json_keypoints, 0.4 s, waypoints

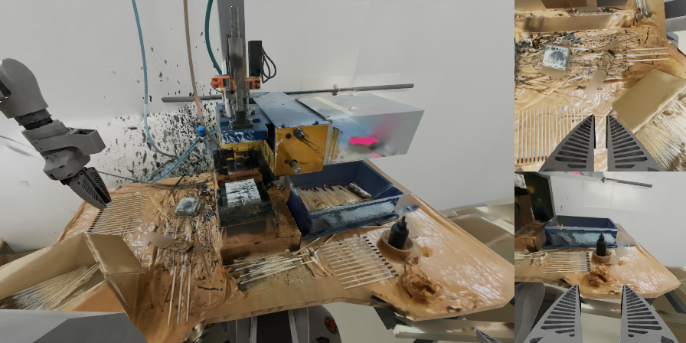R -66 -410 136, 87 2 -49, 8 -99 10, 73. L 213 493 200, 3 -19 -98, -98 -18 0, 19. Base. Camera -236 27 588, 85 3 -53, 3 -100 -1
{"right": {"points": [-171.2, -412.8, 194.0, -70.0, -363.7, 131.3, -62.7, -456.4, 140.3]}, "left": {"points": [209.6, 515.2, 318.2, 194.1, 489.1, 200.4, 232.5, 496.4, 200.3]}, "base": [0.0, 0.0, 0.000]}

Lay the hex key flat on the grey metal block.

{"right": {"points": [-171.1, -412.7, 193.9, -70.0, -363.5, 131.0, -62.6, -456.7, 140.1]}, "left": {"points": [209.5, 515.2, 318.2, 193.3, 489.0, 200.4, 233.3, 496.5, 200.3]}, "base": [4.6, 5.6, -0.040]}
